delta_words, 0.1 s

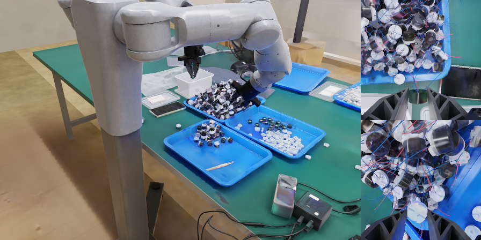R 216 563 1063, -48 81 33, 79 57 -24, 18. L 56 500 1245, 10 99 -12, -77 0 -64, 18. Camera 651, 0 51 86, 100 0 0

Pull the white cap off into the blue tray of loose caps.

R right 9 down 5 away 1 tipnear 2 ccw 2 tipright 4 close 18 L left 1 down 3 away 11 tipaway 0 close 18
